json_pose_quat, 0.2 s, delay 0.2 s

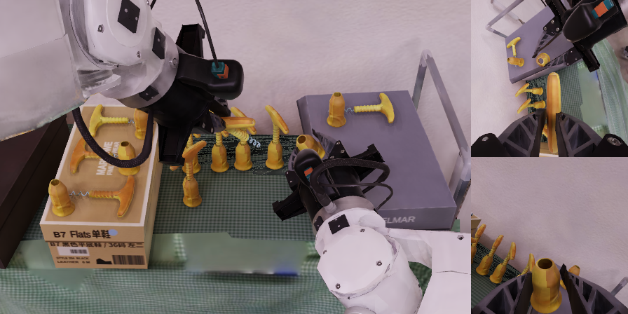R 583 -70 194, 97 20 -13, 24 -83 51, 30. L 510 45 299, 44 -41 -80, -84 12 -53, 13. Camera 14 5 728, 71 3 -70, 3 -100 -2
{"right": {"position": [0.583, -0.070, 0.194], "rotation": [0.113, 0.701, 0.273, 0.649], "gripper": 0.030}, "left": {"position": [0.510, 0.045, 0.299], "rotation": [0.052, -0.582, 0.748, -0.315], "gripper": 0.013}}

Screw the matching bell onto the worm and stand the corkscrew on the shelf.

{"right": {"position": [0.561, -0.015, 0.203], "rotation": [0.115, 0.668, 0.330, 0.657], "gripper": 0.000}, "left": {"position": [0.502, 0.047, 0.301], "rotation": [-0.056, -0.808, 0.487, -0.327], "gripper": 0.000}}
